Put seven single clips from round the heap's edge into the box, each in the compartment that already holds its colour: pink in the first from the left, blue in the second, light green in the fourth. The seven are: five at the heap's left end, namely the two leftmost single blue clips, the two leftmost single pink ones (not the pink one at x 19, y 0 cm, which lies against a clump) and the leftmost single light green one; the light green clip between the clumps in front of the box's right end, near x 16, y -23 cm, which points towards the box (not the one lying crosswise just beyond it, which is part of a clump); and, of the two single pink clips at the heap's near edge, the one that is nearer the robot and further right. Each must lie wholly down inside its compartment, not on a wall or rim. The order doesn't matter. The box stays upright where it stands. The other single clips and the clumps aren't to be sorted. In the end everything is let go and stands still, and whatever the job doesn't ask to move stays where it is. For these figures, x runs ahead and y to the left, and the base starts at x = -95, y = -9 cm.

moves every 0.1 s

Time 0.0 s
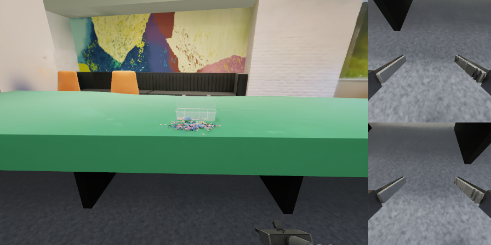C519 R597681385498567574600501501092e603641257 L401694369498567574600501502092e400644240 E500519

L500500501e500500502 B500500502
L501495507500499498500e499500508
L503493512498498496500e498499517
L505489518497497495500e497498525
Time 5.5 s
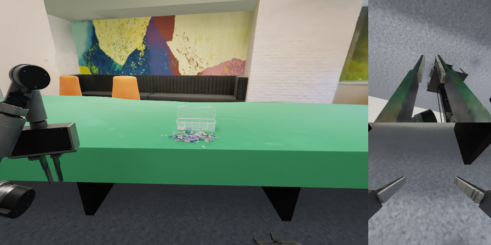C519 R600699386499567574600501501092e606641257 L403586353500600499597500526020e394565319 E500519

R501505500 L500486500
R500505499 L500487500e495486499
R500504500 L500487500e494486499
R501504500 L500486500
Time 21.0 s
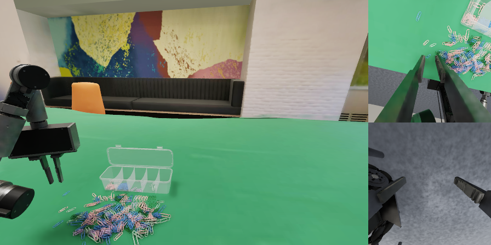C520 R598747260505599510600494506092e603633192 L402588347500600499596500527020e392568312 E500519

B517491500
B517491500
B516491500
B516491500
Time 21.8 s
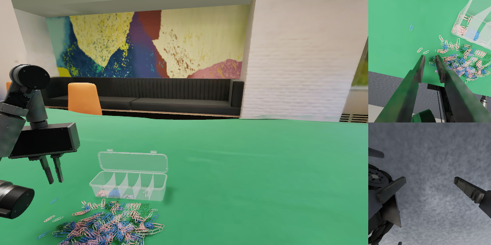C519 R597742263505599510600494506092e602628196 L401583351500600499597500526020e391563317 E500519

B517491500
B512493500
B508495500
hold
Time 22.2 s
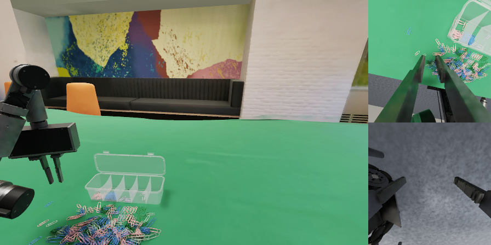C519 R595744264505599510600494505092e599630197 L400585354500600499597500525020e389565320 E501520

hold
hold
hold
E675615
E675615
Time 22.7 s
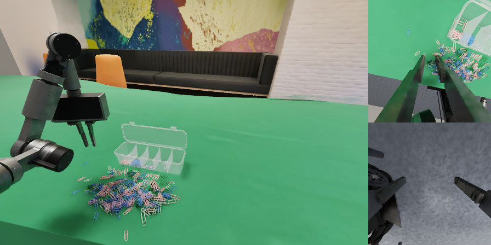C528 R598743247507599509599494490092e592629180 L419584365500600499599500510020e404563333 E512529

E632573
E562519
E515501
hold
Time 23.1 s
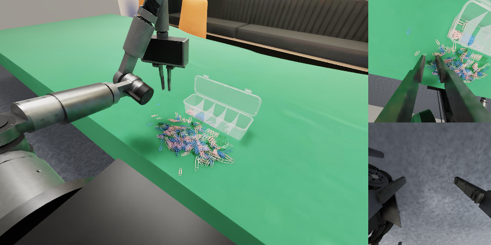C542 R592739203510599505585494447092e557625145 L482580388499600499594500466020e454560366 E535542

hold
L501501501501498500500e499500501
L503504504502495500500e495501502
L506508507502491499500e490502504
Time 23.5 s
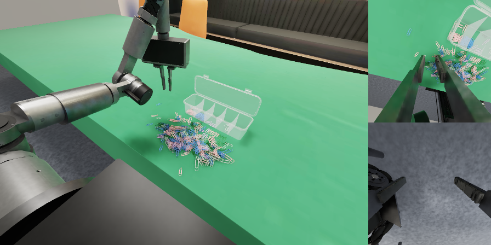C542 R592739203510599505585494447092e557625145 L484581389500600501596500471020e453560366 E535542

L509513508502487499500e486503505
L510518508503484499500e483503506
L511522507502482499500e481504506
L510526504500481499500e480503506
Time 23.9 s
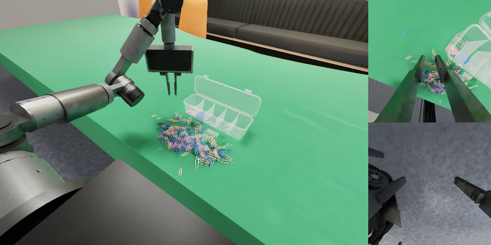C542 R592739203510599505585494447092e557625145 L488589392501600504600499497020e446561369 E535542

L508529501499481500500e479503506
L506531498498482500500e480503505
L504530496497483500500e482503504
L502526495497485500500e485502503
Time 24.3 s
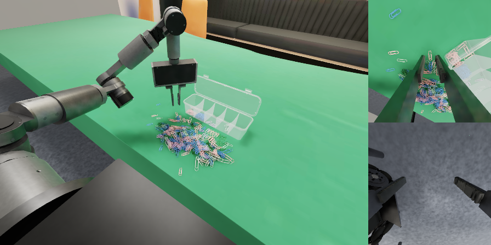C542 R592739203510599505585494447092e557625145 L491602391500600501597500524020e438563371 E535542

L501520495498488500500e488502502
L500512496499493500500e494501501
L500505498e498500500
hold
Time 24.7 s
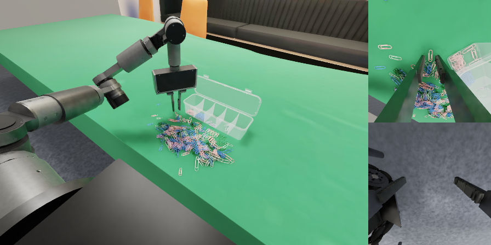C542 R592739203510599505585494447092e557625145 L491607390500600500595500532020e435564371 E535542

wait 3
L500501500
L500503500500501500500
L500504500
L500504500e508513497
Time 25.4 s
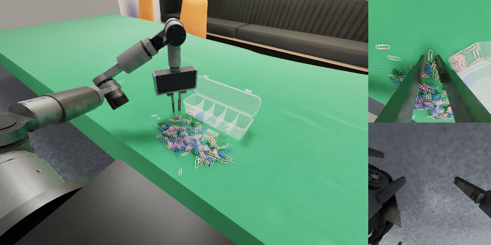C542 R592739203510599505585494447092e557625145 L491608390500600500595500532020e435565371 E535542

L499504500e510516496
L500505498499501500500
L500505499
L500504500
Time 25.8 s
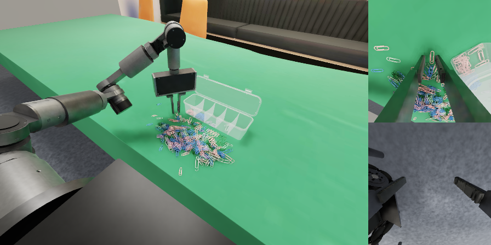C542 R592739203510599505585494447092e557625145 L490610390500600499595501531020e437569370 E535542

L500503500e506509497
Le506508497
hold
hold
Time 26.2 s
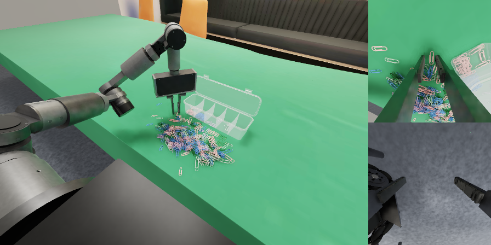C542 R592739203510599505585494447092e557625145 L491611390500600499595500531020e438571369 E535542

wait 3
L501502501500501500500
L502505502
L501504501
L500503500
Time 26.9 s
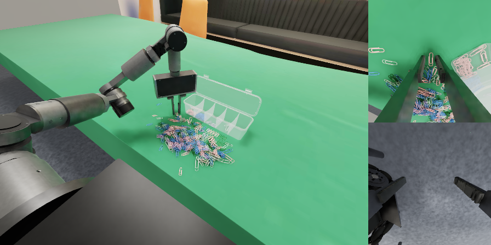C542 R592739203510599505585494447092e557625145 L491612390500600499595500530020e438572369 E535542

L500502500500500500487e505507497
L500501500500500500487e505506497
L501501500500500500495
L502500500
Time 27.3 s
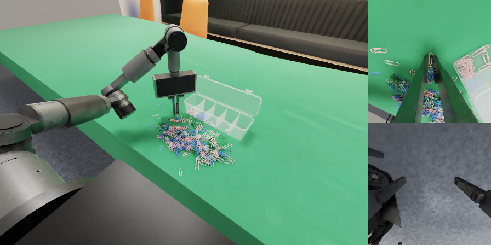C542 R592739203510599505585494447092e557625145 L490612390500600499595501531007e439573369 E535542

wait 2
L502495501
L502490502
L501487501502508500500
L500486500504516499500
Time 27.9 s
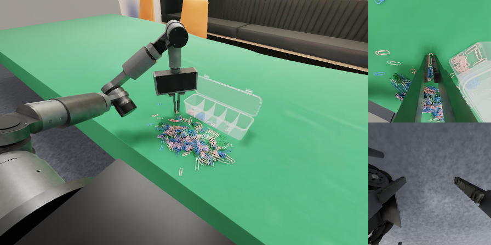C542 R592739203510599505585494447092e557625145 L492608391500600501597500522007e440571369 E535542

L500485500505518499500e503499499
L500486501505518500500e505500499
L500486501505517500500
L500486500505518499500
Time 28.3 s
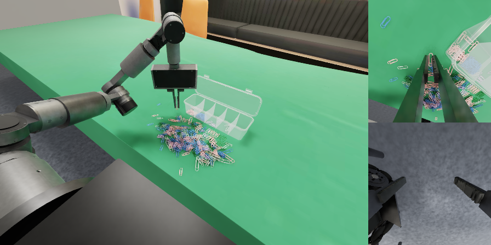C542 R592739203510599505585494447092e557625145 L492602391502600508600498494007e441570369 E535542

L500486500505518499500
L500486500504518499500e501498500
L499485500504518499500e502499499
L499486500505517500500
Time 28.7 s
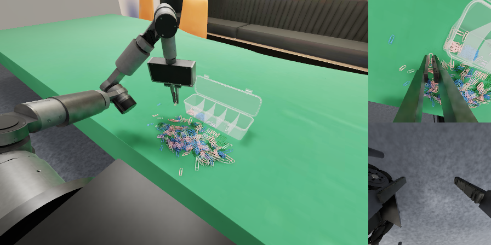C542 R592739203510599505585494447092e557625145 L492597391506599513594498467007e439568370 E535542

L500486500505517500500
L501486500505518499500
L500491500503510499500
L499497500e503502499
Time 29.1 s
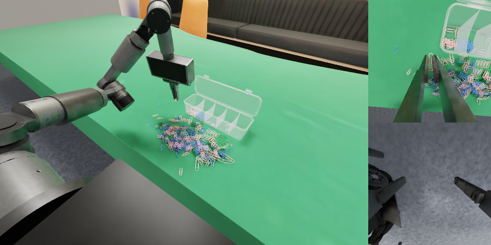C542 R592739203510599505585494447092e557625145 L491592391510598517587500450007e438566370 E535542

Le505503499
hold
hold
hold
L512500501e508496499
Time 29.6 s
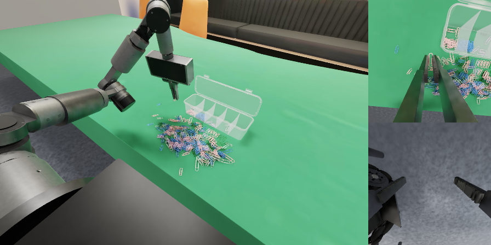C542 R592739203510599505585494447092e557625145 L492592391510598517587500450007e440566370 E535542

L537499504499501500500e525488496
L552498505500502500500e535482493
L543497504e529484493
L518498501e513493496
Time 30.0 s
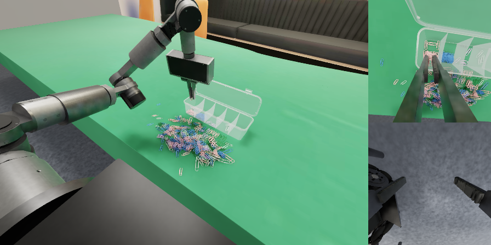C542 R592739203510599505585494447092e557625145 L509592392510598516585500448007e450561368 E535542

L503498500
L500499500
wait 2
L500506500
L500512500
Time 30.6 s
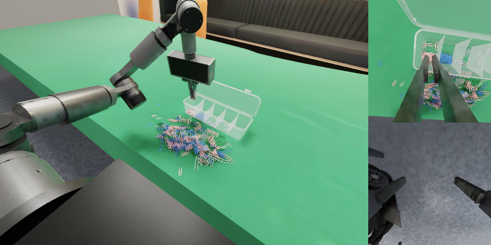C542 R592739203510599505585494447092e557625145 L509593392510598517585500448007e451562367 E535542

L500514500
L500514500e505519496
L500510500e508518495
L501511499
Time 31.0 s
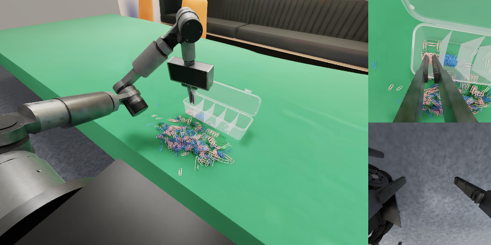C542 R592739203510599505585494447092e557625145 L509599393510598517586500449008e452568366 E535542

L500513500
L499514500
L500514500
L500510500e505514495
